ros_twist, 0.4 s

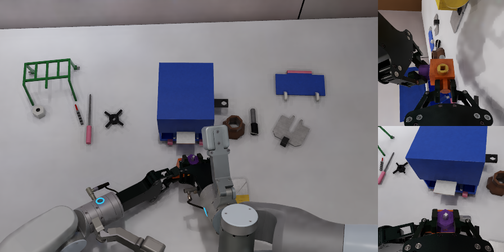R 511 -67 85, 79 22 -57, 13 -97 -19, 24. L 493 -24 50, 46 -86 -23, -16 17 -97, 16. Camera 114 -25 1039, 45 -4 -89, -9 -100 0

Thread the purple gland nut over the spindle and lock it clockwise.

right_twist: {linear: {x: -0.002, y: -0.002, z: -0.006}, angular: {x: 0.00, y: 0.03, z: 0.00}}
right_gripper: {position: 0.035}
left_twist: {linear: {x: 0.000, y: -0.002, z: 0.000}, angular: {x: -0.01, y: 0.00, z: -0.01}}
left_gripper: {position: 0.000}
